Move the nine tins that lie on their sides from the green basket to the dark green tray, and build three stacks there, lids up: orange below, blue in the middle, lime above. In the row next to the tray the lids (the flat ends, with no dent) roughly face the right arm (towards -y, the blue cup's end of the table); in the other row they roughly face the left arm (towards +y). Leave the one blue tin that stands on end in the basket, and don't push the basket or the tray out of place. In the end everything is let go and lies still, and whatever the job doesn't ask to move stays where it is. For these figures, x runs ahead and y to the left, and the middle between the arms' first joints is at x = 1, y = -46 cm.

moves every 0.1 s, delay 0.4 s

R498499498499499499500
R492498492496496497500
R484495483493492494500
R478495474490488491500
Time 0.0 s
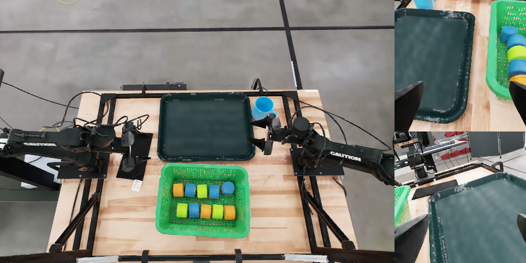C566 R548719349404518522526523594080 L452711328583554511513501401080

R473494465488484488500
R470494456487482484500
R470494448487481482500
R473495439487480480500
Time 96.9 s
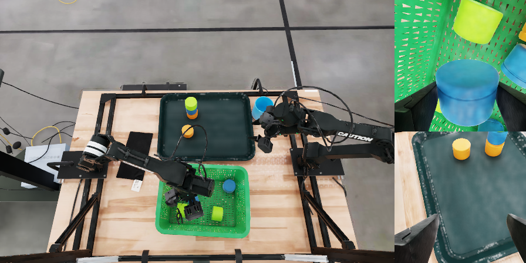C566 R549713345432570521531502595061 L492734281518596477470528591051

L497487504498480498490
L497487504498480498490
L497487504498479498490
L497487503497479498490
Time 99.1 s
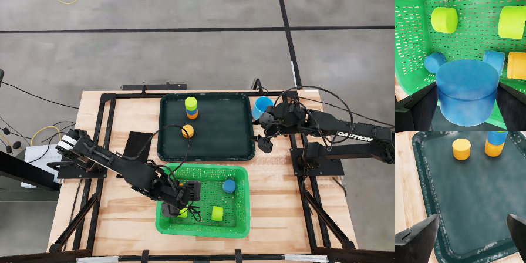C566 R549713345432570521531502595061 L487713286543590506410542509051

L501515564482472503490
L496516570480469502490
L490517572479467501490
L485514572479467499490
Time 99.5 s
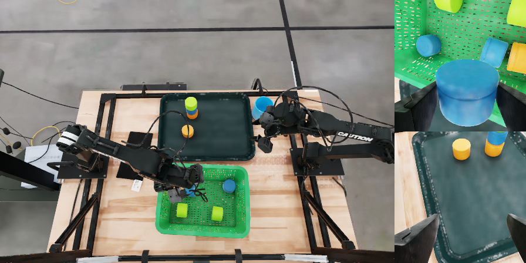C566 R549713345432570521531502595061 L489717299540592503409540485051

L480513568479467498490
L477511563480468497490
L474510555481471497490
L474508545484475496490
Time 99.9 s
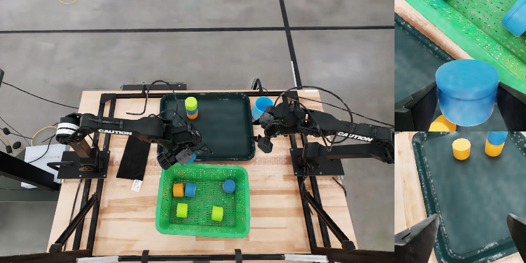C566 R549713345432570521531502595061 L487722323538592496423529444051

L477506536487479496490
L483504526490484497490
L489502515494491498490
L495501505498496499490
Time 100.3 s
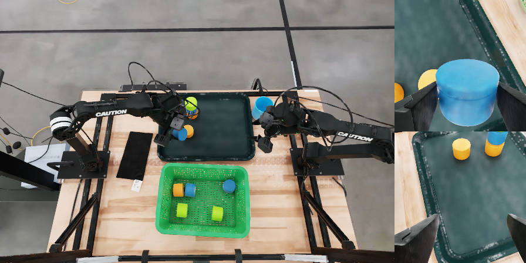C566 R549713345432570521531502595061 L477727351546588489462509408051

hold
hold
hold
hold
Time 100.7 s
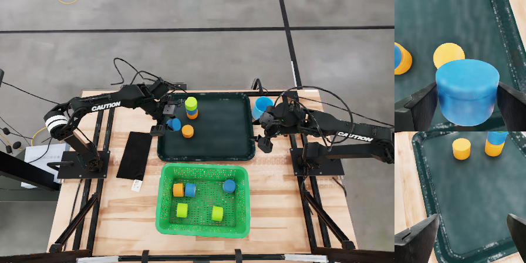C566 R549713345432570521531502595061 L471728360551585489481499402051

hold
L506501502498500492490
L513502503497501484490
L515503503496500480490
L515503503496500479490
L514504504495500479490
